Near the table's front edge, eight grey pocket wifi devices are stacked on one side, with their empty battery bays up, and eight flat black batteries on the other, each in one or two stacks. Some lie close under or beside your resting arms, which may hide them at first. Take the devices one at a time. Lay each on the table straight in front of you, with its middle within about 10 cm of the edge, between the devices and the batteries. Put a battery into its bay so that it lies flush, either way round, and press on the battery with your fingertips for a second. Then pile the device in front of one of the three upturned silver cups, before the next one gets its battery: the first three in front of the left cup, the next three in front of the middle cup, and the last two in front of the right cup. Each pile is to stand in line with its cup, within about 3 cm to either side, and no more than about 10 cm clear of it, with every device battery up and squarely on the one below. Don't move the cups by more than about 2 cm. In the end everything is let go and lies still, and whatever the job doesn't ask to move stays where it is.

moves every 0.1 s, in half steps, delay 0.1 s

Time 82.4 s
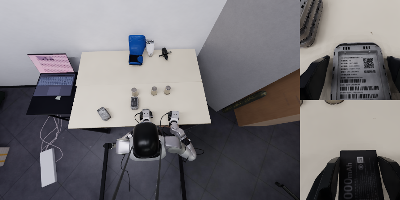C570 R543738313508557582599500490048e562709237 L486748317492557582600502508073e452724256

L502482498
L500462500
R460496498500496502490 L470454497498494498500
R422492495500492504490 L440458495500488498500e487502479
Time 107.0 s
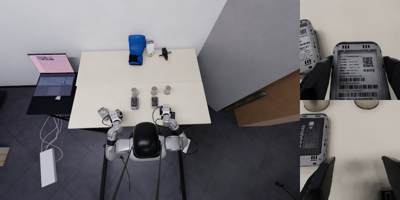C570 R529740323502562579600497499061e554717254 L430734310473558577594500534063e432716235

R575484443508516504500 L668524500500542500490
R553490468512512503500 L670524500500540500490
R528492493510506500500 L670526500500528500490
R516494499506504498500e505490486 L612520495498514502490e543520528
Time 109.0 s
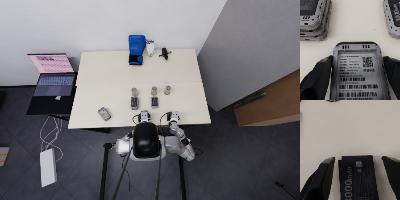C570 R543738312509558581599499489061e560711237 L486743312495558581600500507063e450724252

L485514531
L491504518
L496498508
L496496506
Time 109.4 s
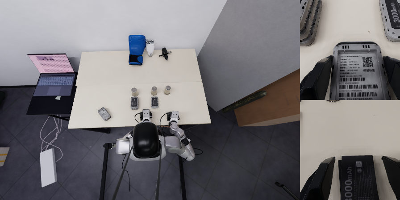C570 R543739312509558581599499489061e560711237 L487746316494559581600501507063e453724255

L498496506
L498496504
L498496502
hold
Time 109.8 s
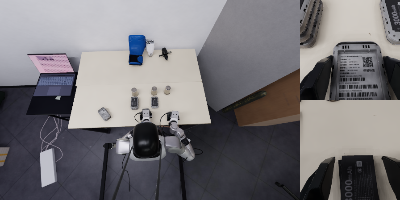C570 R542739312509559581599500489061e560711237 L486746317493558581600502507063e453724256

hold
hold
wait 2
R500522500 L500510502
R500542500504500500500 L502518502
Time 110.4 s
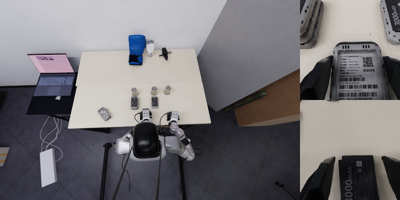C570 R542739312508559581599500490061e560711237 L486746317493558581600502507063e452724256

R504536500 L500518500
R504516502 L498510500
L498504500500500500514
L498504498500498502511
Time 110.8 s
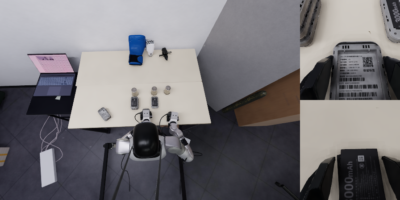C570 R542744312509558581599500489061e559711235 L487748317494558581600501507064e452724256

L498504498500498502507
L498504498
R500498500500500500477 L498482498
R500498500500500500477 L500462498
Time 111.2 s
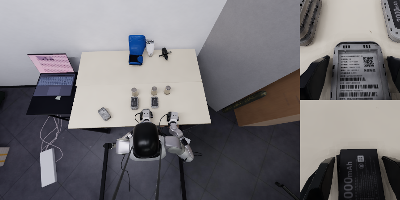C570 R542744312509558581599500489056e559711235 L486748317493558581600502508073e452724256

R500498500500500500487 L472454495498496498500e503502486
R500498500500500500490 L442456491500490498500e491504474
R500480500500500500490 L399454485500480498500
R500462500500500500490 L375444484502476500500
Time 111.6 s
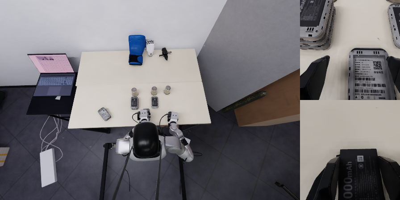C570 R543744312509558581599500489048e558712236 L480741316489558581599502512073e451724253

R448466506502490504490 L361448484500474498500
R397480511502482508490 L359456484500476498500e455490466
R357490512501474512490e465544563 L352470487500474498500e452484462
R346496505497468512490e453544568 L348480491502474498500
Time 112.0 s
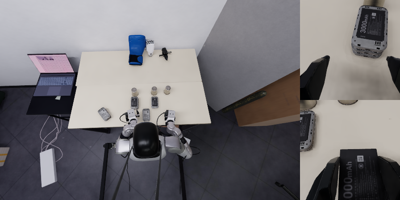C570 R532738315502556583600503495048e556715241 L455733313476558578596502528073e442722247

R344494503496476510490 L344490497502474500500
R344494501494486504490 L346494499502472498500
R351518485494494498490 L344500503502470496500
R411528480496496492490e439514517 L396500503502480496500e470478489
